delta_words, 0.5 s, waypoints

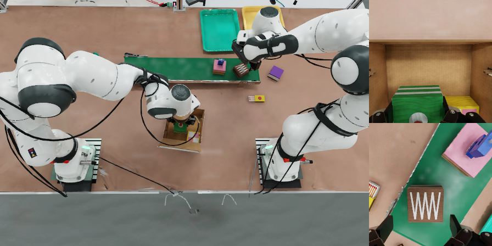R 344 981 674, 1 100 0, -50 1 86, 87. L -3 1050 356, 0 100 0, 99 0 -13, 67. Camera 1124, 1 95 33, 100 -1 0

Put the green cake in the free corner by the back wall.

R left 3 down 47 away 2 tipleft 1 open 1 L left 1 down 21 tipaway 0 close 15
